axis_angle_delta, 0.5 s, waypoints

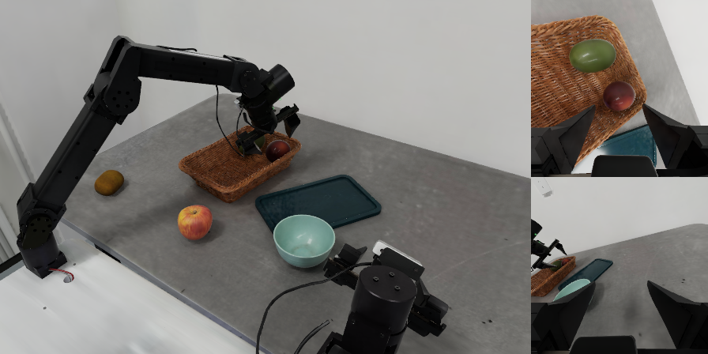R 240 -287 125, 96 12 -26, 5 -96 -26, 87. L 528 100 88, 51 4 -86, 73 -56 40, 79. Camera -199 -345 585, 68 45 -58, 54 -84 -1

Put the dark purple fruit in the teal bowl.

left position: 2.7 0.1 -4.6; rotation: -0.15 -0.13 0.98 3.1; gripper: 8.0
